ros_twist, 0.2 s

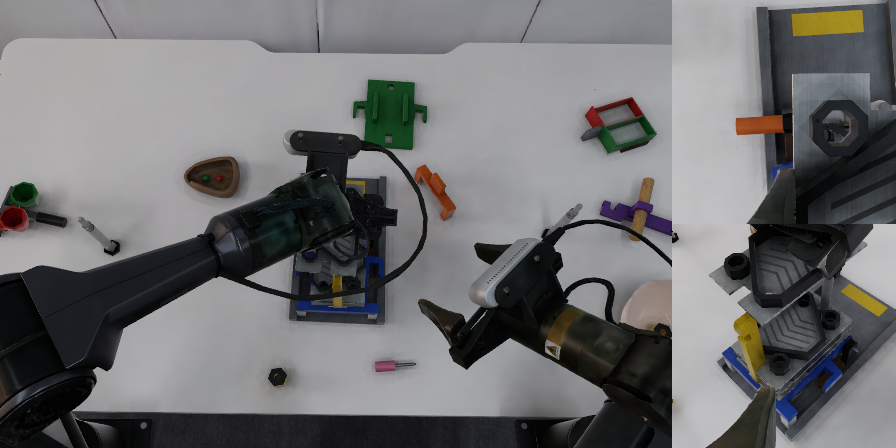R 180 -143 250, 57 57 -59, 68 -73 -6, 93. L 289 4 196, 39 -5 -92, -9 -100 2, 79. Camera -1 1 858, 38 0 -92, -1 -100 0

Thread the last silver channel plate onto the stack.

right_twist: {linear: {x: 0.000, y: 0.000, z: 0.000}, angular: {x: 0.00, y: 0.00, z: 0.00}}
right_gripper: {position: 0.093}
left_twist: {linear: {x: -0.020, y: -0.020, z: -0.005}, angular: {x: -0.01, y: -0.05, z: 0.05}}
left_gripper: {position: 0.038}
